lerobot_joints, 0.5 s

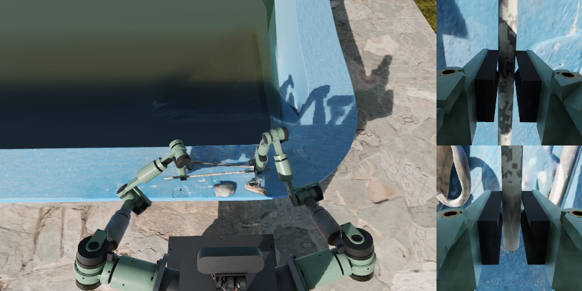R joints 149 -91 -88 -68 10 123 -74, 517 -204 67, 0 0 -100, 100 7 0, 13. L joints 31 88 -51 -80 -47 113 21, 491 187 74, 1 -1 -100, -100 -7 -1, 12. Camera -86 40 1388, 50 -3 -87, -3 -100 1
{"right_j1.pos": 148.6, "right_j2.pos": -91.5, "right_j3.pos": -88.3, "right_j4.pos": -67.8, "right_j5.pos": 9.7, "right_j6.pos": 122.9, "right_j7.pos": -73.8, "right_grip.pos": 17, "left_j1.pos": 31.2, "left_j2.pos": 88.3, "left_j3.pos": -50.6, "left_j4.pos": -79.7, "left_j5.pos": -47.0, "left_j6.pos": 113.1, "left_j7.pos": 21.4, "left_grip.pos": 16}

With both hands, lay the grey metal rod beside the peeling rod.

{"right_j1.pos": 146.8, "right_j2.pos": -90.7, "right_j3.pos": -85.8, "right_j4.pos": -70.5, "right_j5.pos": 7.8, "right_j6.pos": 124.3, "right_j7.pos": -73.3, "right_grip.pos": 0, "left_j1.pos": 27.5, "left_j2.pos": 90.0, "left_j3.pos": -48.7, "left_j4.pos": -72.0, "left_j5.pos": -47.6, "left_j6.pos": 109.3, "left_j7.pos": 27.0, "left_grip.pos": 0}
